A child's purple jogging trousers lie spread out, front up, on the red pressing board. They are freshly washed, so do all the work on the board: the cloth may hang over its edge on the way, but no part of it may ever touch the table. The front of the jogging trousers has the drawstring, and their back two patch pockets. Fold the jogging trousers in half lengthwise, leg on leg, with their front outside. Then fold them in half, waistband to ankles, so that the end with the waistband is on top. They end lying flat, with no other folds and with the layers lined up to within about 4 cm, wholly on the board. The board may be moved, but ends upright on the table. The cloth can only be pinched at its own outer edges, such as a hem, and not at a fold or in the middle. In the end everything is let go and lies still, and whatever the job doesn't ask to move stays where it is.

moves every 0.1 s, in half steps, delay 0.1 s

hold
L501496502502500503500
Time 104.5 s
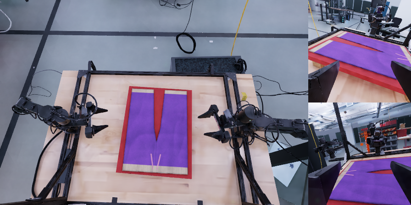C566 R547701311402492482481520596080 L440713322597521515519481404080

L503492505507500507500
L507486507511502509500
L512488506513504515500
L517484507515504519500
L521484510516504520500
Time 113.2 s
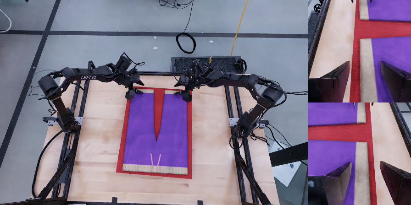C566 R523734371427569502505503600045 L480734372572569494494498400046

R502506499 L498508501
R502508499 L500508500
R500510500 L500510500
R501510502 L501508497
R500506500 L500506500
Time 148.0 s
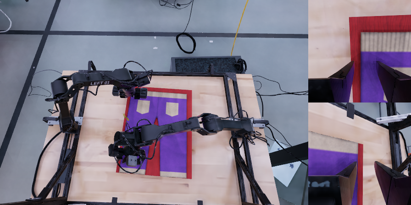C566 R454730273447571455419442505026 L464734361499599516600503492032

R496506498 L500504500
R496508501
R496508501
R496508501501502502500
R496504501
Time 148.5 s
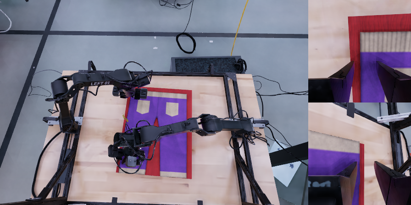C566 R454732273446571455419442506026 L464735361499599516600503491032

R496506501
R496504501
R496506501
R496506501
R496508501
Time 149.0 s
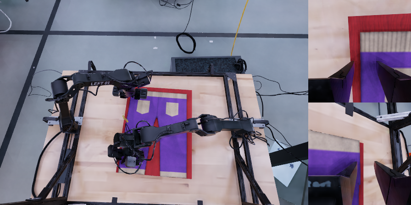C566 R453733273445571455419441506026 L464735361499599516600503491032

R497510502
R500500500 L500500500
R500500500 L500500500
hold
R500504500
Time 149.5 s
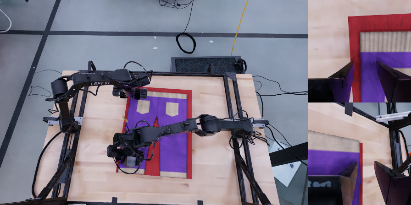C566 R452733273445571455419441506026 L464735361499599516600503491032

R500504500500500500488 L500504500
R500506500500500500488 L500506500
R500502500500500500493 L500508500
L500510500
L500506500
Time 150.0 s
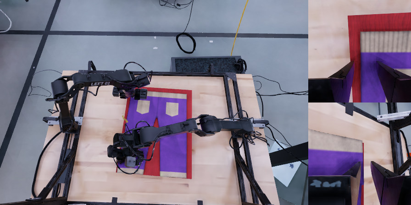C566 R452734273446571455419442506015 L464736361499599516600503491032

R500502500 L499502498500500500488
R500504500 L500502500500500500488
R500506500500500500494 L500502500500500500482
R500510500500500500494 L499502498500500500487
R500510500 L500502500500500500491
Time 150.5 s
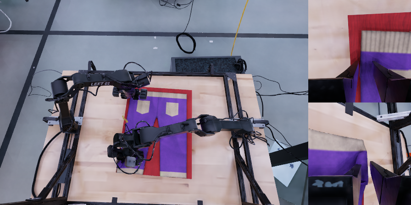C566 R452734273445571455419441506012 L463736361499599516600503491014

R502508499500500500488 L503502501500500500487
R503508501500500500488 L502502499500500500487
R501508502501500497489 L502500499500500500489
R501508502 L501500502500500500489
R500506500 L500502500500500500489
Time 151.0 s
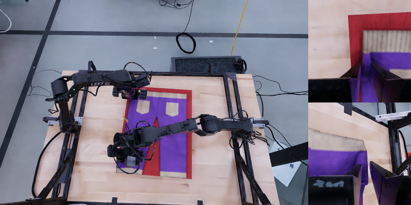C566 R452734273445570455420441506011 L464736361499599517600503491012

R502506499
R501506502
R502506499
R501506502
R502506499
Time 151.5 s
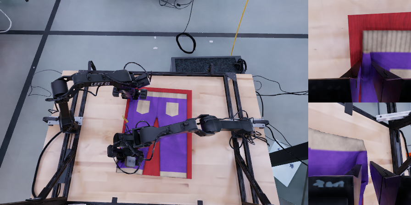C566 R452734273445571455419441506011 L464736361499599517600503491012

R501506502
R502508499
R502506499
R506472498501500504490 L504466502499500498490
R509436499500500510490 L509430503
R518408495501500512490 L521402505499500491490
R525392487502498513490 L526392509499500488490
R541396486500498510490 L538394510497500482490
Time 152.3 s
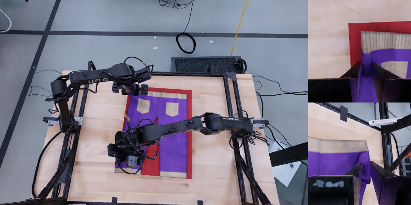C566 R455719272441567456423436506011 L468720362504599516600498491012

R551400486500500507490 L547400504498500480490
R565410489 L560410499498500472490
R575418492501500504490 L571412497497498468490
R557448494499498506490 L554440497497498475490
R535474498499500506490 L533468499499500484490
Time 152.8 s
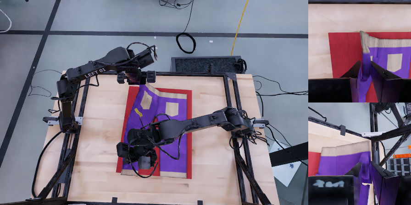C566 R470697269437564455427432504011 L483698362525596514597476492012

R524486500 L524482500499500488490
R524486500501500504490 L526480499499500488490
R525484497 L525478497499500488490
R525484497 L525480497499500488490
R523484498499500503490 L523482498499500488490
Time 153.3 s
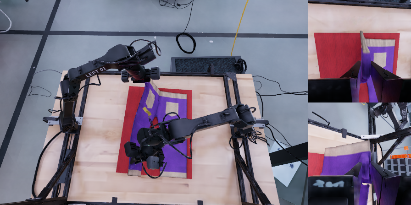C566 R475694269436563456429430504011 L488695362533594513594468492012

R524486500501500504490 L524482500499500488490
R526490499501500504490 L525484497499500488490
R528490498499500506490 L527484496499500488490
R528490498499500506490 L528484498498500487490
R528490498501500504490 L528484498498500487490
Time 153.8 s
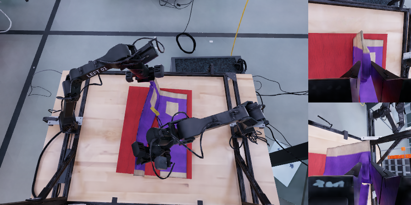C566 R482692269434560456431427504011 L495692362542590512591459493012

R520490498 L520488498499500491490
R519500499501500504490 L520496498500500493490
R523506498500500507490 L522498497499500491490
R526512499500500507490 L525502497499498491490
R527510496 L525502497500498490490
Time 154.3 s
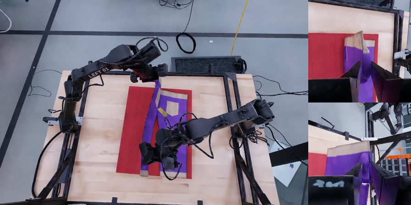C566 R488692268431558456434425504011 L501691362548587511588452494012

R520506498 L518500497500500493490
R518510497501500504490 L516506499
R519516496499498506490 L516508499
R520520498499498506490 L519512499501500497490
R520520501501500504490 L519512496
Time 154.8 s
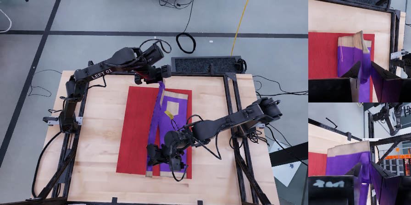C566 R493696268430556456437423503011 L505694361551585512586450494012

R519516499500500507490 L518512497
R519518499500500507490 L518514497
R520518498 L517518500
R523518498501500504490 L517520500
R522518500 L516520499
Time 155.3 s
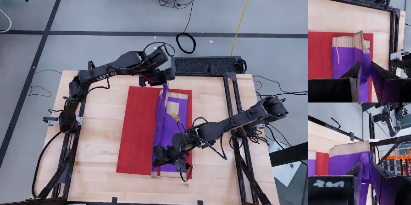C566 R499702268427553456440420503011 L510699361551585512586449494012

R522516500499500506490 L516520499
R523516498 L514518500
R525512497501498504490 L512518499500498500490
R526510499 L510518498
R528510498501500504490 L512518499501498502490
